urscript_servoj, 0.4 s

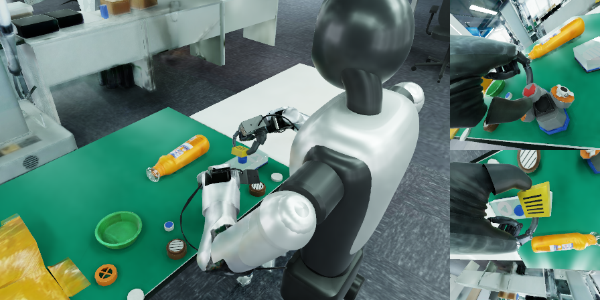R joints -26 -18 15 -86 22 43 13, 444 -171 157, -6 57 -82, 99 10 0, 45, tips 47 116 106, 39 148 136, 23 110 67, 1 114 69, -21 114 67. L joints -34 -2 -50 -80 -55 -48 24, 385 9 98, 0 0 -100, -98 22 0, 27, tips 80 -119 97, 68 -127 136, 47 -101 73, 25 -111 71, 5 -114 70. Camera -179 653 886, 53 -62 -58, -76 -65 0
servoj([-0.4613, -0.3059, 0.2610, -1.5053, 0.3923, 0.7420, 0.2348]) # right
rq_move(143) # right
set_thumb([0.047, 0.116, 0.106]) # right
set_index([0.039, 0.148, 0.136]) # right
set_middle([0.023, 0.110, 0.067]) # right
set_ring([0.001, 0.114, 0.069]) # right
set_little([-0.021, 0.114, 0.067]) # right
servoj([-0.5985, -0.0297, -0.8640, -1.3909, -0.9593, -0.8405, 0.4135]) # left
rq_move(183) # left
set_thumb([0.080, -0.119, 0.097]) # left
set_index([0.068, -0.127, 0.136]) # left
set_middle([0.047, -0.101, 0.073]) # left
set_ring([0.025, -0.111, 0.071]) # left
set_little([0.005, -0.114, 0.070]) # left

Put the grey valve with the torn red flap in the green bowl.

rq_move(153) # right
servoj([-0.6909, 0.0247, -0.7027, -1.1527, -0.9457, -0.7280, 0.4433]) # left
rq_move(193) # left
set_index([0.068, -0.128, 0.136]) # left
